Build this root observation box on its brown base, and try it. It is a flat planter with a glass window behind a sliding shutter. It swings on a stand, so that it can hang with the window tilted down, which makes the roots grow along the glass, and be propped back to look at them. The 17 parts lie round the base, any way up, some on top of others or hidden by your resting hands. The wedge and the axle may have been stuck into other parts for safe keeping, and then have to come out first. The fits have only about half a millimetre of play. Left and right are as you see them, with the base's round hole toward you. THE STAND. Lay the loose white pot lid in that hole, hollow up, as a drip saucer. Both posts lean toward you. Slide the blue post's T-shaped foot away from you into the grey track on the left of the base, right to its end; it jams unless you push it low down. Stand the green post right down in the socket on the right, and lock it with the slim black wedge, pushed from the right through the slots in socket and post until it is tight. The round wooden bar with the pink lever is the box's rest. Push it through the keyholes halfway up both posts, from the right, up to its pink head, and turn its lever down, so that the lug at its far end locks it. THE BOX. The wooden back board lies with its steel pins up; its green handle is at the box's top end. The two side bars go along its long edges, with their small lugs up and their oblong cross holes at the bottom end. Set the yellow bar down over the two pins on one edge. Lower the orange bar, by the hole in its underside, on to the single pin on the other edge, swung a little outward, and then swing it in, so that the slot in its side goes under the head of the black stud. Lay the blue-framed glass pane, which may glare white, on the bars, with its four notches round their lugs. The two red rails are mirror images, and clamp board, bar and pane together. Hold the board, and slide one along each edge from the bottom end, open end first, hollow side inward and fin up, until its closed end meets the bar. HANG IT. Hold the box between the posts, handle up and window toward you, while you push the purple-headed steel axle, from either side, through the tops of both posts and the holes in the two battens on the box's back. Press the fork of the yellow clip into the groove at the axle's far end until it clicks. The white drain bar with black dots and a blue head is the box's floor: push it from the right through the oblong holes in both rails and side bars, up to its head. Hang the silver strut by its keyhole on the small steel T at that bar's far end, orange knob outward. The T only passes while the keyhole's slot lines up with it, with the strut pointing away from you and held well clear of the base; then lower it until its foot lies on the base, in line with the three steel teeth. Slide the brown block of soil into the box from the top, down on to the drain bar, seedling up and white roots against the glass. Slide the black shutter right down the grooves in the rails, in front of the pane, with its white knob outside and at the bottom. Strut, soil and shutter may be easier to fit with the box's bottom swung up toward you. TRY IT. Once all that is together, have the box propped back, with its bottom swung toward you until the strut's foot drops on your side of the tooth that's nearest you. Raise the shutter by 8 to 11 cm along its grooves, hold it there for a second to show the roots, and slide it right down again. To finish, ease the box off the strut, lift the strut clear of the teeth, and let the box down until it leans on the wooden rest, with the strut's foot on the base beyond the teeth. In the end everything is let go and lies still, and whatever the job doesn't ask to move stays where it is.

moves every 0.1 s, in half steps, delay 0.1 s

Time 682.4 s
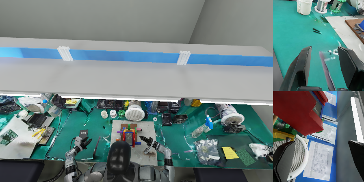C550 R512721319412501548485404475071e557721256 L408741321546538580589477460037e410715244

L393576471504436528500
L397584473502436526500
L401590472502436524500
L436564477499458516500
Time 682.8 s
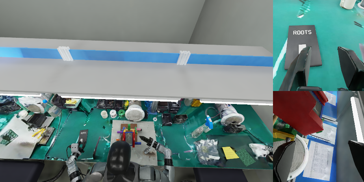C550 R512721319412501548485404475071e557721256 L388754317502537593600493501037e418724240

L470534483495482508500
L491512489494496505500
L497510490
L499510490
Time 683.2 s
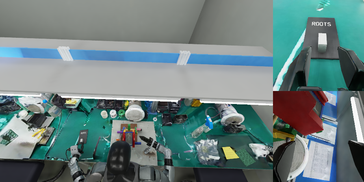C550 R512721319412501548485404475071e557721256 L383760315488536593599497514037e420728242

L499508492
L499508492
L499508492
L499508492
L499508492
L501508492
L501508492
L499508492
L499506492
L499506492
L499506492
L499506492
L499506492
L499506492
L499506492
L499504494
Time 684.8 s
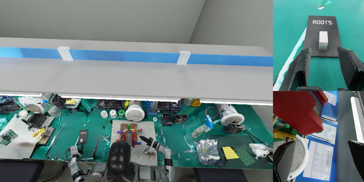C550 R512721319412501548485404475071e557721256 L382760314488537592599498514037e420728242

L502504498
hold
hold
hold
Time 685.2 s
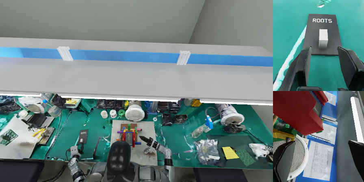C550 R512721319412501548485404475071e557721256 L383761314488538592599498514037e420728242

hold
L499502506
L497504514
L496508518498500500500
L496506518
L495508516
L495508516
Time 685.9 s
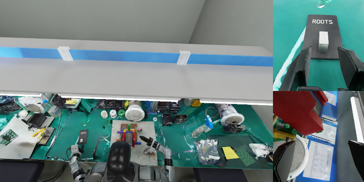C550 R512721319412501548485404475071e557721256 L382762317488538592599498514037e420728244

L495506514498500500500
L497504512
L497504512
L497504512
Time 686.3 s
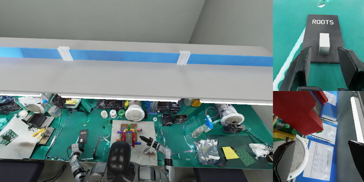C550 R512721319412501548485404475071e557721256 L382763319487539591599498514037e419729246

L497502512
L499500510498502500500
L499500510
L499502510
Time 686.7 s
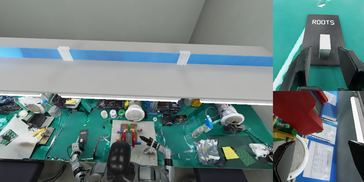C550 R512721319412501548485404475071e557721256 L381764320488539591599498514037e419729248

L499502510
L499502510
L499500510
L499500510
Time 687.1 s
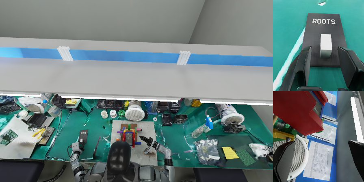C550 R512721319412501548485404475071e557721256 L381765321488540591599498514037e418729249

L499500512
L499500512
L497500512
L499498508
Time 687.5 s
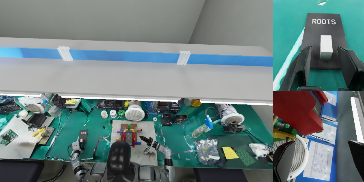C550 R512721319412501548485404475071e557721256 L381765322488541591599498514037e418730250

L499498506
L501496506
L501496506
L501496506
L501496506
L501496506
L501496506
L501494506
L502496504
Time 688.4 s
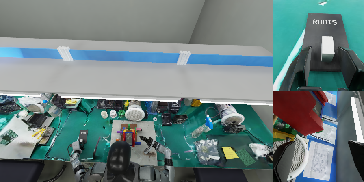C550 R512721319412501548485404475071e557721256 L380765323487541590599499515037e418730251

hold
L502498504
hold
hold
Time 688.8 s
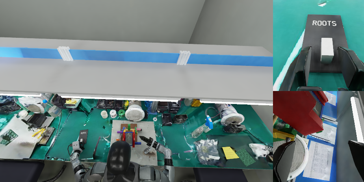C550 R512721319412501548485404475071e557721256 L381765323487540591599499514037e418730251

L500500500500500500463
L500500502500500500463
L500498502500500500477
L500500500500500500487
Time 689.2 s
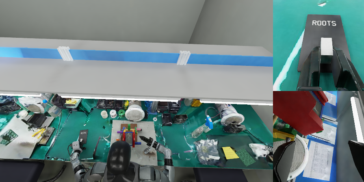C550 R512721319412501548485404475071e557721256 L381765323488540591599499514014e418729251

L500500500500500500487
L500498502500500500487
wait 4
Le481478494
Le463456493
Le456442500
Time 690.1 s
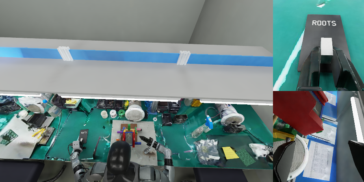C550 R512721319412501548485404475071e557721256 L381764324488541590599500513014e416728251

L502506496503496494490
L499506494503494494490
L495506494502494496490
L494502495
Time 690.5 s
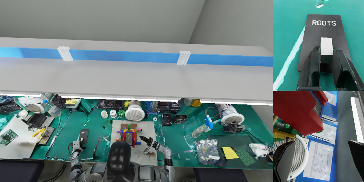C550 R512721319412501548485404475071e557721256 L382765324489540591599499512014e411722251

L494500497
L492498497
L494498497
L494498497
L494498497
L494498497
L494498497
L494498499
L494498499
L494498499
L496486498
L500474498
L502466500
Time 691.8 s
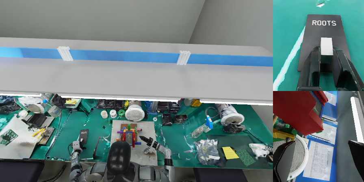C550 R512721319412502548485404475071e557721256 L381764323488541590599499513014e411721250

L502462504
L512472503504494498490
L520480502504492498490
L528486504504490500490
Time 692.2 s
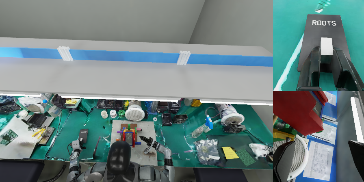C550 R512721319412502548485404475071e557721256 L383760323487541590599499514014e410717247

L528488504502490500490
L530490501502490500490
L528492502502490500490
L528494500502490500490
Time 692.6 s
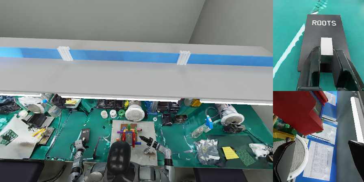C550 R512721319412502548485404475071e557721256 L389758324483540590598499520014e411716244

L530498499500490500490
L532500497500490500490
L532500499500492500490
L532500499500492502490
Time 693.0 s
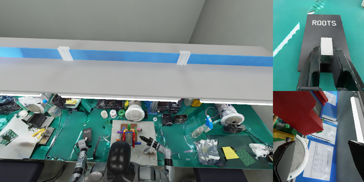C550 R512721319412502548485404475071e557721256 L394757324478540589597497526014e412717242

L532500497500492502490
L532500499500492502490
L530498501500492502490
L530498501500492502490
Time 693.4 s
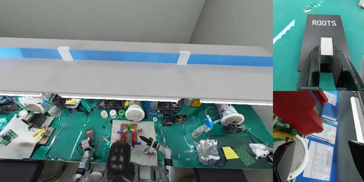C550 R512721319412502548485404475071e557721256 L400758323473540587595498531014e413718241

L532498501500492500490
L534498501502492500490
L534498501502492502490
L536498501502492502490
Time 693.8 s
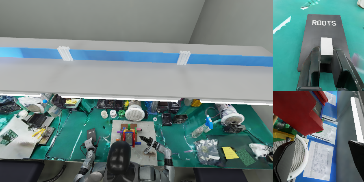C550 R512721319412502548485404475071e557721256 L405758324468541586593498536014e414721242

L536496501500492502490
L536498501500492502490
L532498499500494502490
L532498499500494502490
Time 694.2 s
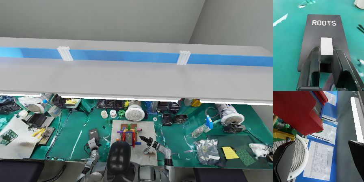C550 R512721319412502548485404475071e557721256 L411758324463541584591498541014e416724242

L534498501502492502490
L536496501502492500490
L536498501502492500490
L538496501500494502490
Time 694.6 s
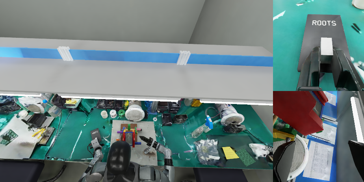C550 R512721319412502548485404475071e557721256 L416758324459540582589498545014e419728244

L538498501500492502490
L538496501500492502490
L534498499502494500490
L534498501502496502490
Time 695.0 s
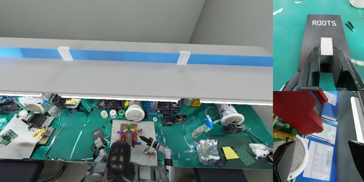C550 R512721319412502548485404475071e557721256 L422758324455541579586498550014e423732246

L532500501502494502490
L532500503
L530504499500494500490
L528504500
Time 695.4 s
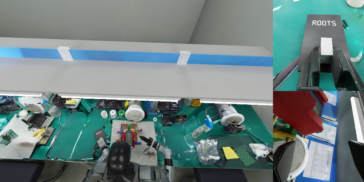C550 R512721319412502548485404475071e557721256 L427758324452540578584498554014e426735247

L526502502500496500490
L524500502502496502490
L522500502
L516498501
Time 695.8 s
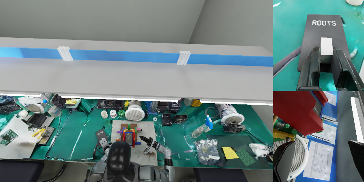C550 R512721319412502548485404475071e557721256 L430759324449541576583498556014e429737249

L512502501
L510504503
L510508503
L510506503
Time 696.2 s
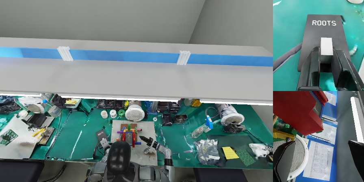C550 R512721319412502548485404475071e557721256 L431760323448540575582499557014e431737249

L510506503
L510504505
L510504503
L510504503502500500490
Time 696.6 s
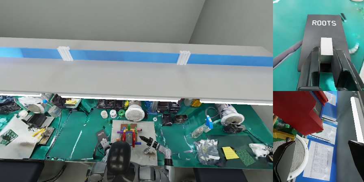C550 R512721319412502548485404475071e557721256 L431762323448540575582500557014e431738249

L510504503
L510504505
L510504505
L512500505
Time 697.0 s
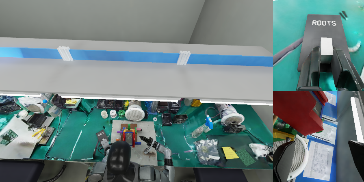C550 R512721319412502548485404475071e557721256 L431763323447540574581500558014e432738249

L512500503
L510500505
L510504505
L510504503
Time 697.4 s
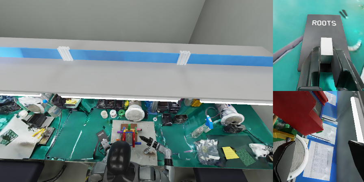C550 R512721319412502548485404475071e557721256 L431764323447540574581500558014e432738249

L510502505
L512498505
L512498503
L512498503
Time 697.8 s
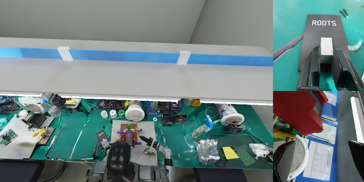C550 R512721319412502548485404475071e557721256 L431765324447540575581500558014e433738249

L512498503
L512498503
L512498503
L512498503
L508498501
L504498502
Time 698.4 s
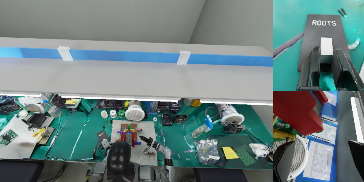C550 R512721319412502548485404475071e557721256 L432765324447540575582499558014e433739249

hold
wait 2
L502498502500500498539
L500498500500500498539
L500500500500500498530
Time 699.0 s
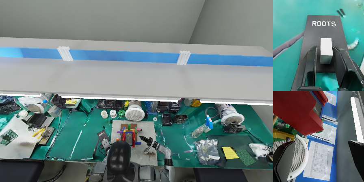C550 R512721319412502548485404475071e557721256 L432765324448540576582499557031e433739249

L500500500500500500510
L502500500500522500500
L504500500500544500500
L506498497498558498500
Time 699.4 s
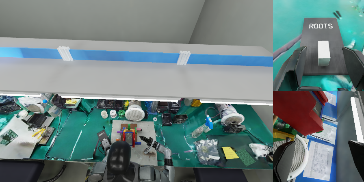C550 R512721319412502548485404475071e557721256 L433764325451538578584499554051e432738249

L508496499500562496500
L508494501499562494500
L506494501499560494500
L502494500500558496500
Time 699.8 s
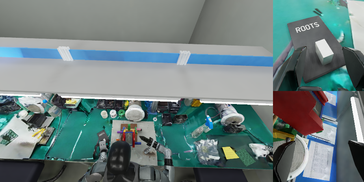C550 R512721319412502548485404475071e557721256 L434764324488539591599500512051e418727245

L498496498500558498500
L496496498500558498500
L494494501500558498500
L492494499500558498500
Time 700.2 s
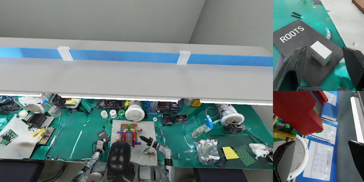C550 R512721319412502548485404475071e557721256 L436763324524540588596500474051e411719247

L490494499500558500500
L488492501502558500500
L486492501502558500500
L484494499500558502500
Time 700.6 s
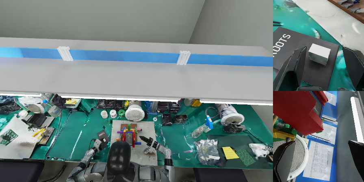C550 R512721319412502548485404475071e557721256 L436763323557540572579499439051e408716253

L484496495498558502500
L484498495498534502500
L484502495498512502500
L488500497
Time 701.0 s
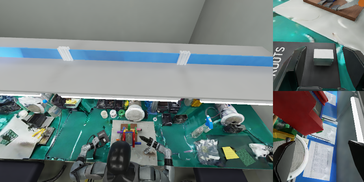C550 R512721319412502548485404475071e557721256 L436762322576540552557499418051e408719260

L488496503
L490496505
L489496507
L489496507
L489494507
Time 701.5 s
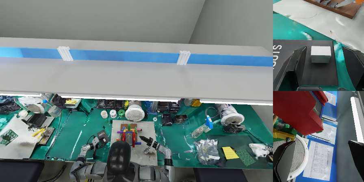C550 R512721319412502548485404475071e557721256 L436763322576540550556498417051e408719260

L491492507
L491492507
L491494507
L489494507
